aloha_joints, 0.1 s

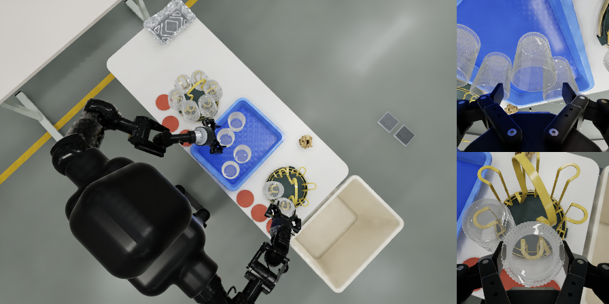R joints -11 -55 75 92 -123 22 13, 336 -356 181, 59 17 -79, 30 -95 1, 69. L joints -26 18 -16 -85 122 -16 27, 357 36 125, 46 -26 -85, 49 87 0, 87. Camera 211 -150 1388, 9 9 -99, 72 -70 0
[-0.457, 0.318, -0.273, -1.476, 2.126, -0.272, 0.464, 0.99, -0.194, -0.962, 1.302, 1.609, -2.142, 0.390, 0.234, 0.79]

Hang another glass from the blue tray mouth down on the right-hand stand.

[-0.457, 0.318, -0.273, -1.476, 2.126, -0.272, 0.464, 1.00, -0.185, -0.944, 1.285, 1.592, -2.154, 0.382, 0.243, 0.63]
